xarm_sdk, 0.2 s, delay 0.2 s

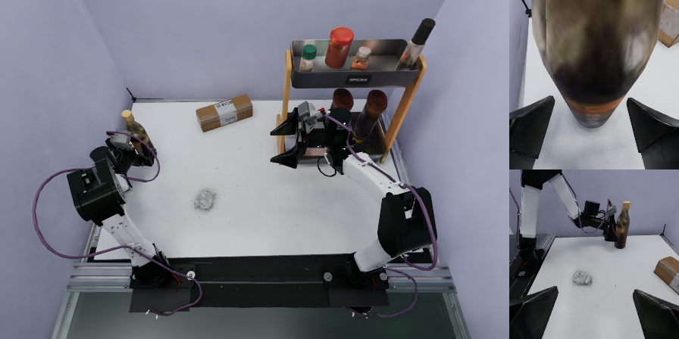R 326 -40 270, 2 100 0, 100 -2 -2, 94. L 457 449 71, 97 -18 -18, -18 -98 3, 95. Camera -161 19 949, 51 0 -86, 0 -100 0
right.set_servo_cartesian([326.1, -39.6, 269.5, -102.1, -88.8, 11.2])
right.set_gripper_position(841)
left.set_servo_cartesian([456.6, 448.5, 70.8, 171.4, -79.4, -2.1])
left.set_gripper_position(846)

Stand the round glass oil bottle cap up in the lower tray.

right.set_servo_cartesian([326.2, -39.7, 269.5, -102.7, -88.7, 11.7])
right.set_gripper_position(850)
left.set_servo_cartesian([466.3, 445.4, 71.2, 175.2, -80.0, -5.9])
left.set_gripper_position(847)
